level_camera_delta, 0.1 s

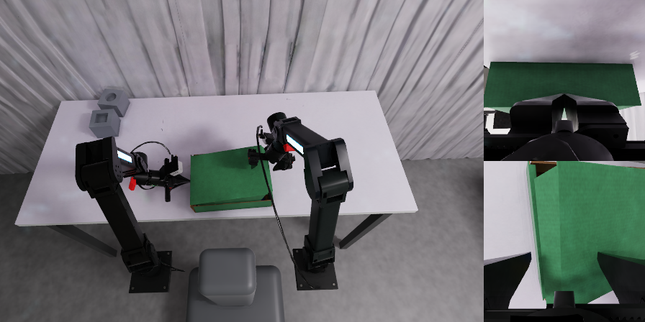R 64 891 486, -33 95 -2, -94 -33 -6, 84. L -219 948 462, 85 50 14, -15 -1 99, 0. Camera 1004, -1 87 50, 100 2 0

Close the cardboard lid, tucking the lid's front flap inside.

R488507499500499502501
